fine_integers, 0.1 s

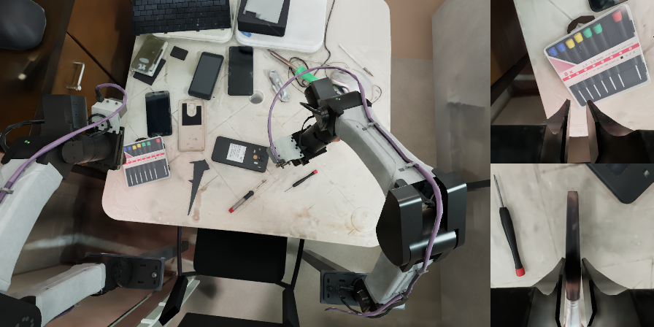R 343 -135 29, -24 39 -89, 85 53 0, 17. L 286 330 93, 33 -5 -94, -17 -99 0, 18. Camera 157 -6 766, 20 2 -98, 7 -100 -1
34269,-13534,2939,-13084,-23669,-3258,1699,28629,32990,9280,30592,-2659,5286,1784

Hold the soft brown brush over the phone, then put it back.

34029,-14072,2166,-12990,-23690,-3038,0,28622,32991,9280,30594,-2659,5274,1800
